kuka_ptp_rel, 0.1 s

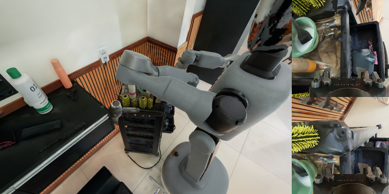R joints -35 40 -13 114 151 7 74, 448 -146 33, 29 31 -90, -74 -52 -42, 57. L joints 147 73 -88 -126 -133 22 -67, 353 -12 52, 47 -9 -88, -76 -55 -35, 57. Camera 7 566 785, 46 -50 -74, -73 -68 1

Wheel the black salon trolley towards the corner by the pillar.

R: PTP_REL {A1 -0.14, A2 0.43, A3 -0.41, A4 -0.67, A5 -0.47, A6 -0.19, A7 -0.50}
R: GRIP(56.3)
L: PTP_REL {A1 0.72, A2 0.10, A3 1.17, A4 0.78, A5 1.51, A6 -0.43, A7 0.71}
L: GRIP(56.1)
